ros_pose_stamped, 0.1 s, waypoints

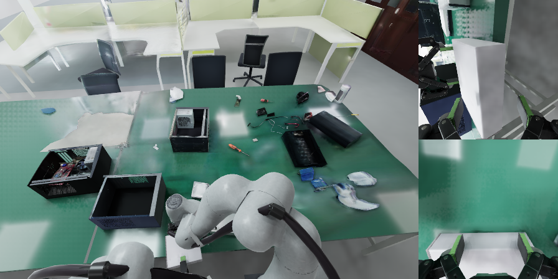R 295 77 34, 0 0 -100, 16 -99 0, 88. L 140 72 26, 86 14 -50, -49 -8 -87, 88. Camera -45 -58 1095, 69 -3 -73, -7 -100 -2
right_pose: {position: {x: 0.2954, y: 0.0767, z: 0.0341}, orientation: {x: -0.997, y: -0.078, z: 0.002, w: 0.001}}
right_gripper: {position: 0.0876}
left_pose: {position: {x: 0.1401, y: 0.0717, z: 0.0264}, orientation: {x: -0.659, y: 0.561, z: -0.325, w: 0.383}}
left_gripper: {position: 0.0876}

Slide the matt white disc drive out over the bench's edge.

right_pose: {position: {x: 0.2992, y: 0.0770, z: 0.0321}, orientation: {x: -0.997, y: -0.078, z: 0.000, w: 0.001}}
left_pose: {position: {x: 0.1399, y: 0.0716, z: 0.0267}, orientation: {x: -0.662, y: 0.559, z: -0.322, w: 0.382}}
